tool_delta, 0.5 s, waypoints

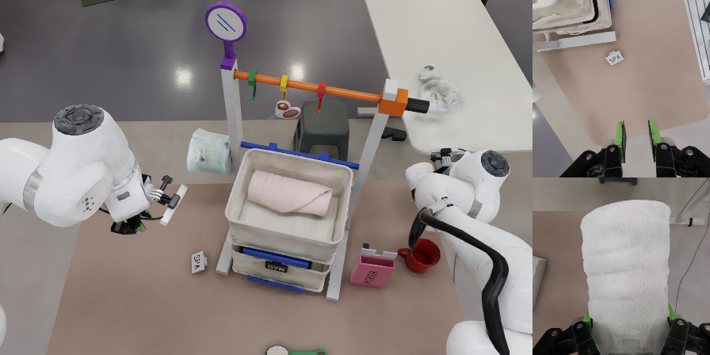R 489 1078 634, -8 95 31, 99 4 11, 71. L -270 788 406, 2 100 3, -25 3 -97, 30. Camera 1233, 0 84 55, 100 0 0

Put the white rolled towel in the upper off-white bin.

R456407329521494466460 L500500500500500500499
